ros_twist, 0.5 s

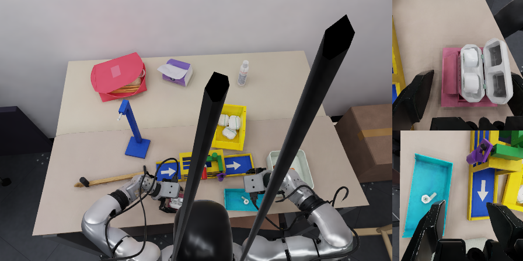R 250 -171 120, 30 43 -85, 92 8 37, 47. L 226 63 19, -18 -69 -70, -97 25 -1, 74. Camera -49 21 1004, 49 -3 -87, -5 -100 1

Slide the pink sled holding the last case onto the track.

right_twist: {linear: {x: 0.000, y: 0.000, z: 0.000}, angular: {x: 0.00, y: 0.00, z: 0.00}}
right_gripper: {position: 0.047}
left_twist: {linear: {x: 0.002, y: 0.000, z: 0.000}, angular: {x: 0.00, y: 0.00, z: -0.01}}
left_gripper: {position: 0.067}
